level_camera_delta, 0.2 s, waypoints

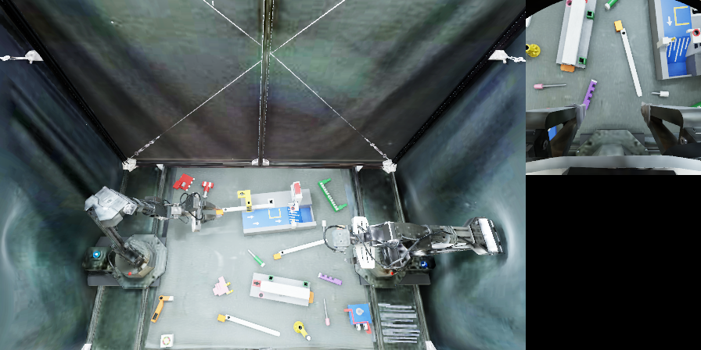R 298 966 205, -29 96 2, -1 -2 100, 62. L -142 1146 384, 95 31 11, -13 2 99, 19. Camera 1219, 3 90 43, 100 -3 0

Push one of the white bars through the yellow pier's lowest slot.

R501501500500500500500 L516500502499500500481
